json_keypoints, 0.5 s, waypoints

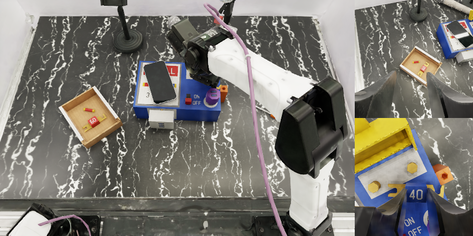R 413 -96 113, 52 -34 -78, -51 -86 4, 28. L 213 361 381, 91 -28 -31, -29 -96 4, 42. Camera -2 1 717, 42 0 -91, 0 -100 0
{"right": {"points": [350.2, -54.3, 206.0, 425.3, -75.1, 111.6, 401.2, -116.2, 113.5]}, "left": {"points": [104.4, 395.4, 418.5, 204.2, 331.4, 382.2, 222.1, 391.1, 379.8]}}

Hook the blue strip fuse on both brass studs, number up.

{"right": {"points": [354.0, -52.9, 198.0, 424.1, -84.7, 105.4, 413.9, -101.9, 105.8]}, "left": {"points": [104.0, 395.9, 418.9, 203.6, 331.6, 382.6, 221.7, 391.3, 380.4]}}
